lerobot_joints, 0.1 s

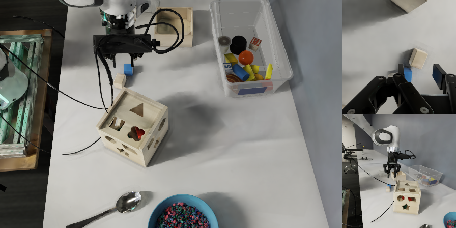R joints -7 -13 -1 -142 -5 127 -96, 431 -74 128, -7 -6 -100, -100 -4 7, 47. Camera 530 -640 884, 3 46 -89, 100 -7 0
{"j1.pos": -6.9, "j2.pos": -12.6, "j3.pos": -1.2, "j4.pos": -141.6, "j5.pos": -5.2, "j6.pos": 126.6, "j7.pos": -96.3, "grip.pos": 54}

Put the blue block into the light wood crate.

{"j1.pos": -5.4, "j2.pos": -12.7, "j3.pos": 0.0, "j4.pos": -145.9, "j5.pos": -2.8, "j6.pos": 133.3, "j7.pos": -93.3, "grip.pos": 54}
